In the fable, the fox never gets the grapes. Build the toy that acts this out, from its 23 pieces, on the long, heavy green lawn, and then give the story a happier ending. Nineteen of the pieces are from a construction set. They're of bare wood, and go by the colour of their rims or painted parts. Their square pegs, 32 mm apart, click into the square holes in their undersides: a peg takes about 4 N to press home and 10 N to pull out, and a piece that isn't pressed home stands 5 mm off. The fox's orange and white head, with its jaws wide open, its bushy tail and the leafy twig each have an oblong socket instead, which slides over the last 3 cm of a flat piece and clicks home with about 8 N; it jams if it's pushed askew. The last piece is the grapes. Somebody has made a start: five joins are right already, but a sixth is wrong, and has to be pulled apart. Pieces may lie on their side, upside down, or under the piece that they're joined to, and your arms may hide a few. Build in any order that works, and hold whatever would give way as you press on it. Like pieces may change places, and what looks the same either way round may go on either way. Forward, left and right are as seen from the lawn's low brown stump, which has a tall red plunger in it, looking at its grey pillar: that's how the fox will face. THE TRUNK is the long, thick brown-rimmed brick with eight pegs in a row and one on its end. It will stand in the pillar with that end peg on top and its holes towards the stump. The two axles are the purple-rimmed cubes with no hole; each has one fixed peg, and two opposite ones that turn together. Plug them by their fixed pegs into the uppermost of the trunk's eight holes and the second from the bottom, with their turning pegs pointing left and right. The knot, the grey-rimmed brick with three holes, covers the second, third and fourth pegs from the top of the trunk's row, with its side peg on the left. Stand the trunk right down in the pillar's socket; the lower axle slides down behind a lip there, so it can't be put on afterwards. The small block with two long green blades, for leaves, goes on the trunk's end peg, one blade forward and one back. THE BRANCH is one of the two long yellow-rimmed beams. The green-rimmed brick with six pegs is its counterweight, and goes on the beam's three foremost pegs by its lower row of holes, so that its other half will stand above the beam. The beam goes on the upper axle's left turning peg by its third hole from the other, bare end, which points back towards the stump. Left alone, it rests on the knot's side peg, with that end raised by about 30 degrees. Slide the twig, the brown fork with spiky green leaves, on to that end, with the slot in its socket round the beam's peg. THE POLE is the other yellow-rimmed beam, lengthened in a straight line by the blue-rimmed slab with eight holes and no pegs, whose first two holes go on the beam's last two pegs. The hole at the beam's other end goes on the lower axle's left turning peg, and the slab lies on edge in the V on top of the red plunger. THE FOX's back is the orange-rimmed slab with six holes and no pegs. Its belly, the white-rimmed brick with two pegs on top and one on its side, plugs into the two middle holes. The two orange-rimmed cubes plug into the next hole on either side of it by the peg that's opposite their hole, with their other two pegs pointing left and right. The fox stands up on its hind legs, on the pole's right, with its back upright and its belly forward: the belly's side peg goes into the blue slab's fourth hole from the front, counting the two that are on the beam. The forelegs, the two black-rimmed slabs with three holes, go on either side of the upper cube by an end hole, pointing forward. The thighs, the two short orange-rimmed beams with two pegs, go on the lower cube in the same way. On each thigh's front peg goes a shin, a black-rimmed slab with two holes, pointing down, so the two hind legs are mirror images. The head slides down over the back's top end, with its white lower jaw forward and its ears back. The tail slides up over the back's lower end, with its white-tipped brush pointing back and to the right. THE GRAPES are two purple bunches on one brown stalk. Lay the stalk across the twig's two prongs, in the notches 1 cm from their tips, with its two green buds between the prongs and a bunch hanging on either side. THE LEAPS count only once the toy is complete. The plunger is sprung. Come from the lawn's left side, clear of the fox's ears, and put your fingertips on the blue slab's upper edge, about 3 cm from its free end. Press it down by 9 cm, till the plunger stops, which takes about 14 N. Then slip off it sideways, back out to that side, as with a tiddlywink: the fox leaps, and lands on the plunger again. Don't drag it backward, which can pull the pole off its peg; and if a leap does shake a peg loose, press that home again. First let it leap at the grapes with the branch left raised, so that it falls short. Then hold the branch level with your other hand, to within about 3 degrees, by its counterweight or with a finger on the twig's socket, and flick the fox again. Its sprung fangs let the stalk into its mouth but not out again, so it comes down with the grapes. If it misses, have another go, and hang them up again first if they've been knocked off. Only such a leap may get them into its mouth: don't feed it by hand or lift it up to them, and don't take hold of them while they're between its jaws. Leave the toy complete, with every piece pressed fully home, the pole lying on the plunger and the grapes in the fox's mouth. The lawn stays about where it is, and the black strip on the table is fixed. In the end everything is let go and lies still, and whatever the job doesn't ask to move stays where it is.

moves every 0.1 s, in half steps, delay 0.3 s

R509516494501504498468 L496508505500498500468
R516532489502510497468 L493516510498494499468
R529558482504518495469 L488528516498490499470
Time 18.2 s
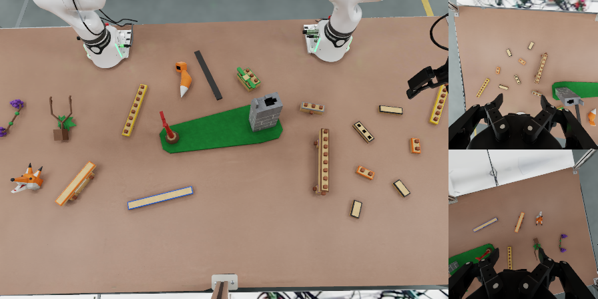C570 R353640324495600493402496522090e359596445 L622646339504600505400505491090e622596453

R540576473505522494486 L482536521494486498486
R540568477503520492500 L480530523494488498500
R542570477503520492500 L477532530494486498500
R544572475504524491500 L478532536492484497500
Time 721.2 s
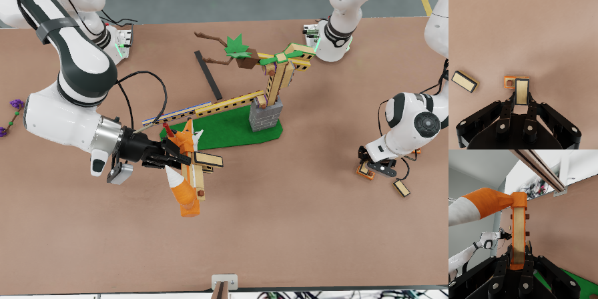C570 R474671303578561486438577486031e367611416 L637758329501600500412501547031e642615420

L496526515506500502490
L495524514506500502490
L495524514506500502490
L495524514506500502490
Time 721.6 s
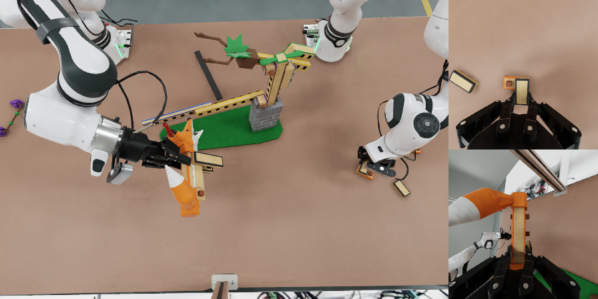C570 R474671303578561486438577486031e367611416 L637759329500600500412500547031e642615420

L495524514506500502490
L495524514506500502490
L498512506503500502490
L500500500500500500490
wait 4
L500500500500500500515
L500500500500500500515
L500500500500500500515
L500500500500500500508
hold
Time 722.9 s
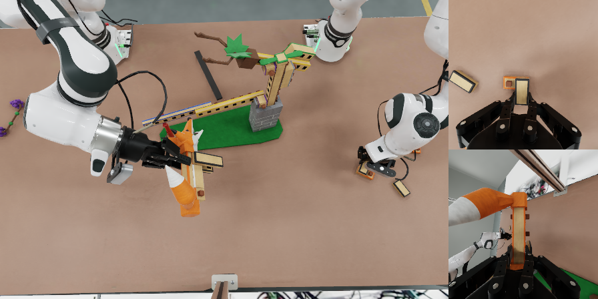C570 R474671303578561486438577486031e367611416 L637759329500600500412500547031e642615420

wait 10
L498484499
L500466497503500500500
L503456490508500499500
L505448484515500496500
L502452477522500494500
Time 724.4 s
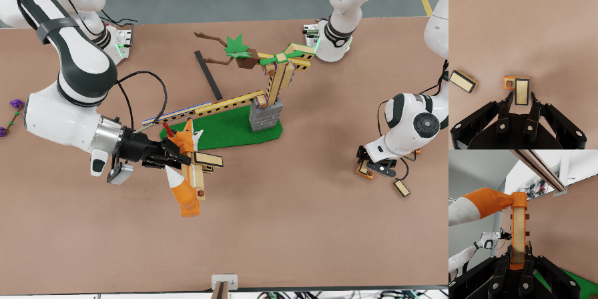C570 R474671303578561486438577486031e367611416 L637759329500600500412500547046e642615420

L497462470526500492500
L488474466526500492540
L486488462526500492540
L490500470519500494540
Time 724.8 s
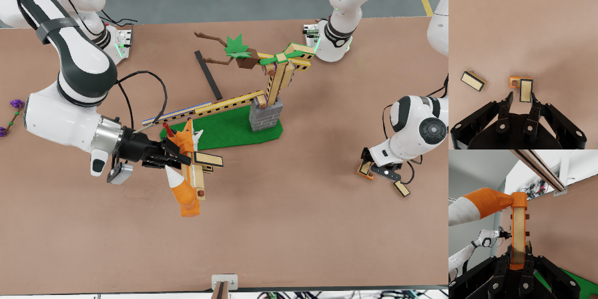C570 R474671303578561486438577486031e367611416 L639753326504600506412501547046e641616419

L492504474518502493529
L494506478518502493517
L495500486515502494505
L497504490512502497500
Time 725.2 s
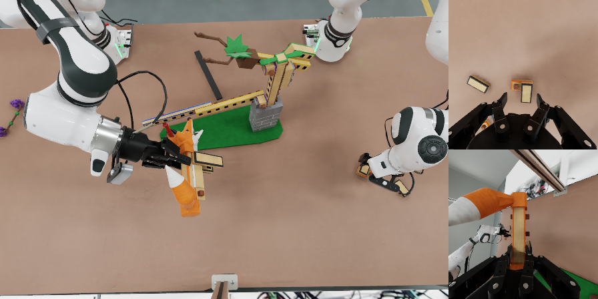C570 R474671303578561486438577486031e367611416 L637750322509598515412500547079e639620414

L500508497508500499500
L502512504508500499500
L504514505508500499500
L501512506507502498500
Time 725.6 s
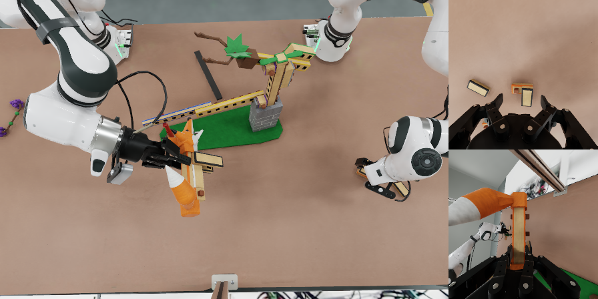C570 R474671303578561486438577486031e367611416 L636752319511597520412500548090e638624410

L499506504506502499500
L498500503
L498496503
L500494503
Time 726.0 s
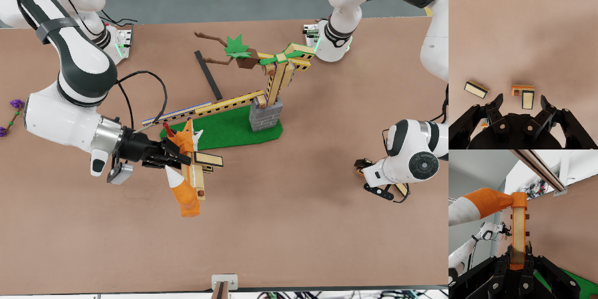C570 R474671303578561486438577486031e367611416 L637755319512597522412500547090e638626408

L500494503
L500494503
L499494502
L498494503
L498496503
L498498503
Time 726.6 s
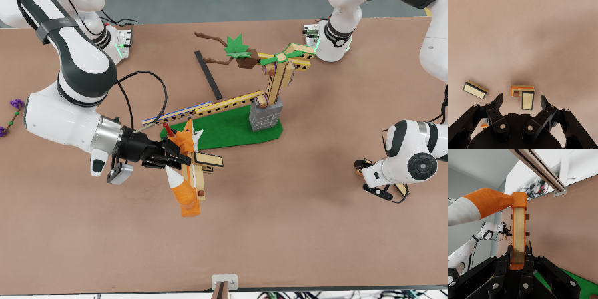C570 R474671303578561486438577486031e367611416 L637755319512597522412500548090e638626408

L498498503
L498498503
hold
hold
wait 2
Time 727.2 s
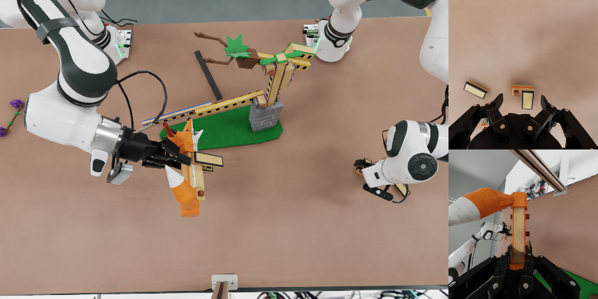C570 R474671303578561486438577486031e367611416 L636755319512597522412500548090e638626408

hold
hold
hold
L502508501
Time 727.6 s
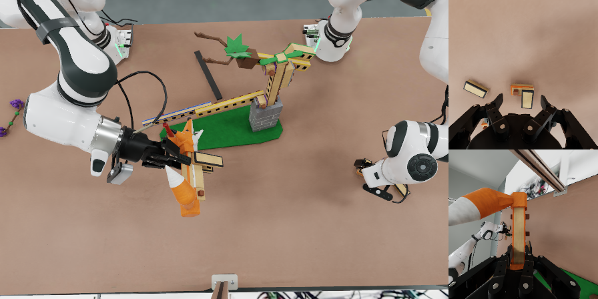C570 R474671303578561486438577486031e367611416 L636754320513596523412500548090e638627408

L503516502502504501500
L506524505
L509530504
L510528503
L511526498
L510522497
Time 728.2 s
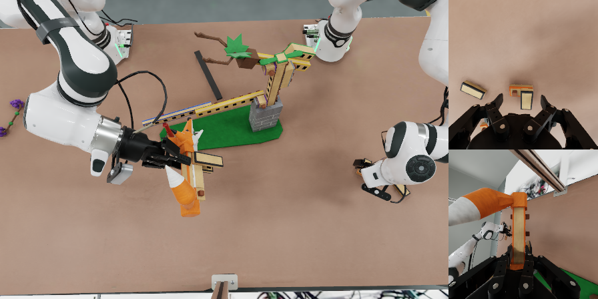C570 R474671303578561486438577486031e367611416 L636756321512596524412499548090e638627407

L509522494494504501500
L508516493494504501500
L508518496494504501500
L508518496496504499500
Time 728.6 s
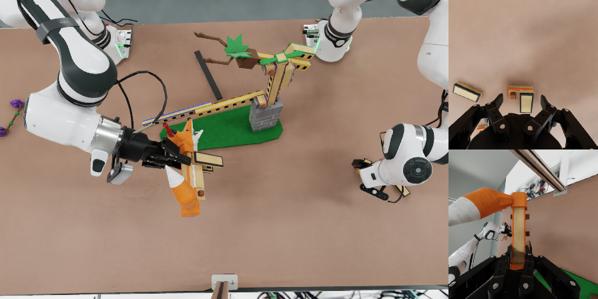C570 R474671303578561486438577486031e367611416 L637760322512596526412498548090e638629406

L508514496496502499500
L508510496496502499500
L506506495493502500500
L506504492493502500500
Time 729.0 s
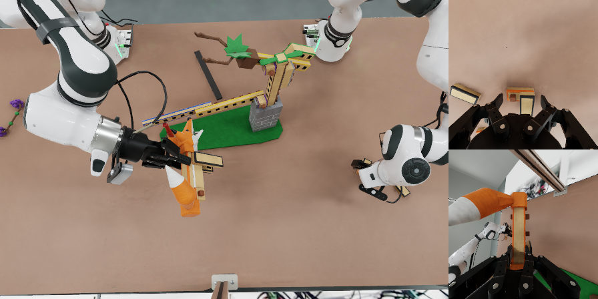C570 R474671303578561486438577486031e367611416 L637762322512596526413498549090e639630405

L506504495493502500500
L507504498
L507504498
L506504499
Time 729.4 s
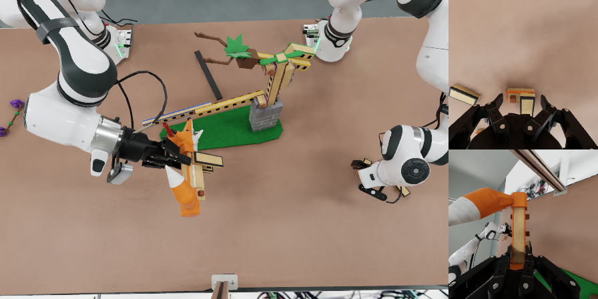C570 R474671303578561486438577486031e367611416 L637762322512596526413498549090e639630405

L506504499
L506504499
L506504499
L506504499
L504504501
L504502505
L502498507
L502496504
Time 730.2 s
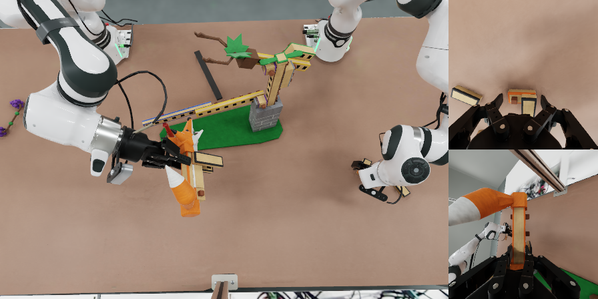C570 R474671303578561486438577486031e367611416 L638763321513596524413499549090e639630405

L502496504
L502496504
L502494504
L502492507
L502492507
L502492507
L502492507
L502492507
L502492507
L504492505
L502492504
L500494503
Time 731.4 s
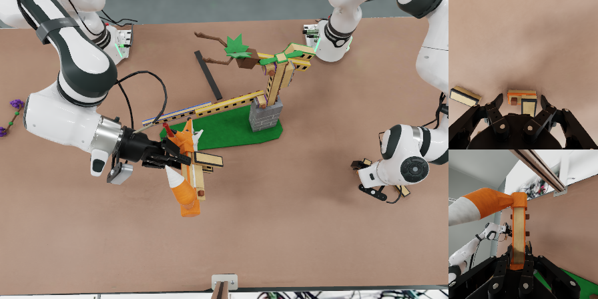C570 R474671303578561486438577486031e367611416 L638764321513596523413499550090e639630405

hold
hold
hold
hold
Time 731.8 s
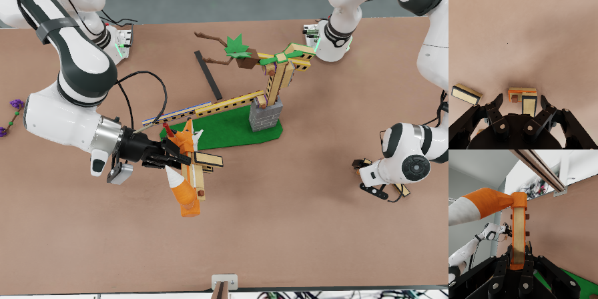C570 R474671303578561486438577486031e367611416 L638762322513596523413500549090e639629406

L498500499502500501460
L498500499502500501460
L498500499502500501460
L498500499502500501460
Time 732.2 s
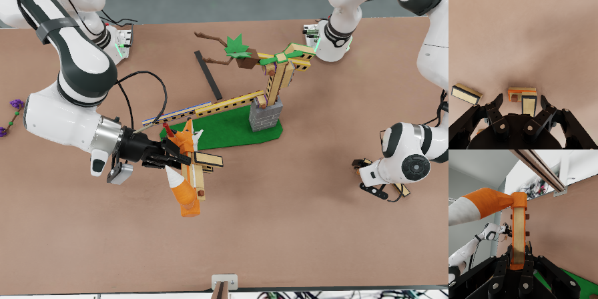C570 R474671303578561486438577486031e367611416 L638762322513596523413500550089e639629406

L497502500502500501460
L496502499502500501460
L496502499502500501460
hold
